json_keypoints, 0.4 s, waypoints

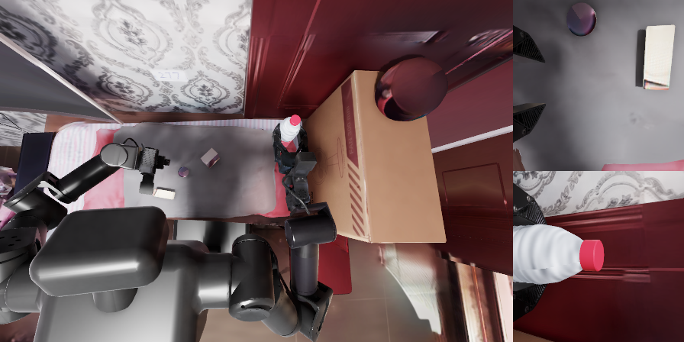R 406 -352 496, 96 3 -28, 3 -100 -2, 59. L 349 178 146, 21 19 -96, 11 97 22, 49. Camera 146 -196 1165, 16 -8 -98, 2 -100 8
{"right": {"points": [291.3, -356.2, 529.7, 405.3, -312.6, 497.2, 407.6, -391.6, 495.3]}, "left": {"points": [323.2, 155.0, 261.2, 352.5, 212.0, 154.0, 345.1, 144.8, 138.7]}}

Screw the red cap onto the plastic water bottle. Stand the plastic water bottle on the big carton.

{"right": {"points": [307.2, -451.7, 602.3, 424.1, -438.4, 570.5, 421.2, -480.7, 570.3]}, "left": {"points": [339.7, 224.6, 270.8, 333.5, 273.2, 155.8, 362.4, 209.6, 148.8]}}
